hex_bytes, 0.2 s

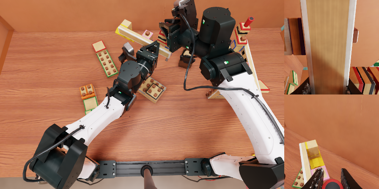R 73 415 389, -59 28 76, 79 2 61, 17. L 51 508 372, 50 -1 87, -1 -100 -1, 31. Camera 796, 0 94 34, 100 0 0

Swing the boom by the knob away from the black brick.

7FD7E97FA817804804DB7800800800800800800C87
